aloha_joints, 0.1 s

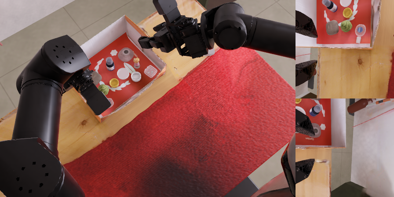R joints -44 -31 51 -86 -77 36 -44, 631 -142 136, 71 4 -70, 7 -100 1, 52. L joints -80 20 -92 -49 -50 -40 -48, 627 147 129, 33 4 -94, -8 100 1, 52. Camera 167 202 970, 31 -23 -92, -59 -81 0
[-1.391, 0.353, -1.613, -0.850, -0.879, -0.703, -0.840, 0.56, -0.766, -0.536, 0.892, -1.494, -1.343, 0.625, -0.770, 0.56]

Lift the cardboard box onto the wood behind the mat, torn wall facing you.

[-1.419, 0.468, -1.562, -1.057, -0.811, -0.685, -0.969, 0.59, -0.719, -0.638, 0.832, -1.699, -1.453, 0.671, -0.886, 0.59]
